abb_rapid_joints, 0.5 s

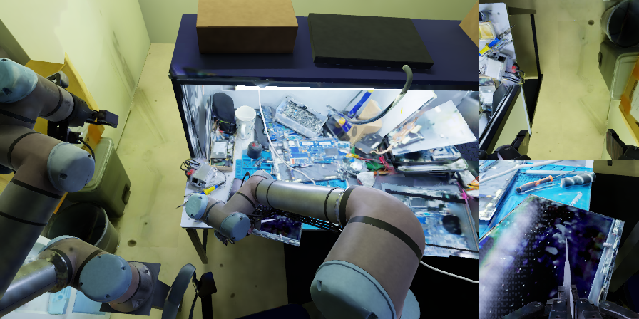R joints 145 -65 108 -106 -118 -43, 252 -16 31, 16 -59 -79, -96 -26 0, 7. L joints 73 -126 112 -102 -81 -16, 372 456 414, 46 2 -89, -2 100 1, 87. Camera -85 32 992, 54 3 -84, 8 -100 2
T_ROB_R: MoveAbsJ [145.3,-64.5,107.8,-106.2,-118.4,-42.5], vmax, fine, tool0;
T_ROB_R: g_MoveTo 7.4;
T_ROB_L: MoveAbsJ [72.6,-125.8,112.2,-101.6,-81.1,-15.5], vmax, fine, tool0;
T_ROB_L: g_MoveTo 87.4;

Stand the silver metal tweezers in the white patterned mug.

T_ROB_R: MoveAbsJ [137.1,-79.4,112.3,-111.5,-119.1,-43.3], vmax, fine, tool0;
T_ROB_R: g_MoveTo 6.8;
